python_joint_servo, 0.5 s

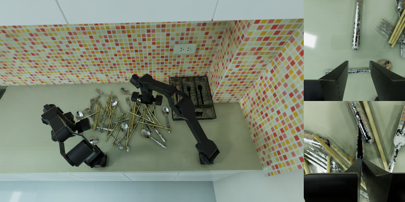R joints 43 135 110 -64 2 55, 343 24 16, 4 -2 -100, -22 -98 1, 1. L joints 46 70 44 -61 2 26, 135 409 70, 6 0 -100, 34 -94 2, 31. Camera -192 -15 896, 54 1 -84, -2 -100 -3
right.servo_j([0.745, 2.352, 1.922, -1.120, 0.043, 0.958])
right.gripper.move(0.001)
left.servo_j([0.800, 1.228, 0.769, -1.071, 0.043, 0.448])
left.gripper.move(0.031)

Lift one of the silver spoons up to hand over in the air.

right.servo_j([0.800, 2.310, 1.851, -1.091, 0.048, 1.011])
right.gripper.move(0.029)
left.servo_j([0.699, 1.485, 0.809, -0.907, 0.005, 0.419])
left.gripper.move(0.026)
